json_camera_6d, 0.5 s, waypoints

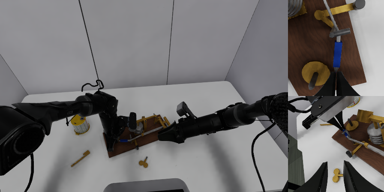R 64 139 593, -90 31 31, 25 -21 95, 19. L -116 178 668, 2 72 69, 3 69 -72, 0. Camera 635, -1 -73 -69
{"right": {"position": [0.064, 0.139, 0.593], "rotation": [-0.354, -0.929, -0.107, 0.254, -0.206, 0.945], "gripper": 0.019}, "left": {"position": [-0.116, 0.178, 0.668], "rotation": [0.999, -0.038, 0.011, 0.034, 0.694, -0.719], "gripper": 0.000}}

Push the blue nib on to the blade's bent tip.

{"right": {"position": [0.064, 0.140, 0.593], "rotation": [-0.355, -0.929, -0.105, 0.255, -0.204, 0.945], "gripper": 0.018}, "left": {"position": [-0.128, 0.163, 0.652], "rotation": [0.999, -0.038, 0.023, 0.043, 0.687, -0.725], "gripper": 0.000}}
